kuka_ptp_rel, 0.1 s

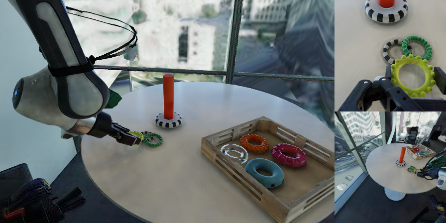R joints 1 19 12 -147 -160 143 -11, 490 102 43, 76 1 -65, 2 -100 1, 65. Camera 203 -438 458, 55 69 -48, 78 -63 0

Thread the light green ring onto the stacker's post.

PTP_REL {A1 0.22, A2 -1.56, A3 -0.26, A4 1.78, A5 6.57, A6 2.30, A7 -5.23}
GRIP(26.2)
